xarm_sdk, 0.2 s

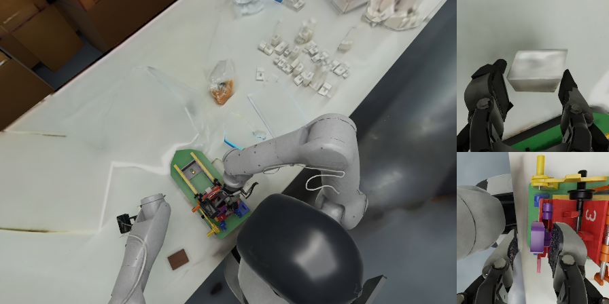R 267 4 212, -21 54 -82, 94 -11 -31, 35. L 516 230 111, 34 25 -91, 86 -46 20, 53. Camera 209 44 1186, 20 -22 -95, -74 -68 0
right.set_servo_cartesian([266.9, 4.5, 212.1, -159.0, -29.1, 73.0])
right.set_gripper_position(248)
left.set_servo_cartesian([515.5, 229.7, 111.2, 167.8, -22.1, 66.5])
left.set_gripper_position(376)

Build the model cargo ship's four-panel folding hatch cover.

right.set_servo_cartesian([266.9, 4.6, 212.2, -159.1, -29.1, 73.1])
right.set_gripper_position(253)
left.set_servo_cartesian([506.9, 168.5, 119.8, 169.3, -10.8, 70.6])
left.set_gripper_position(89)
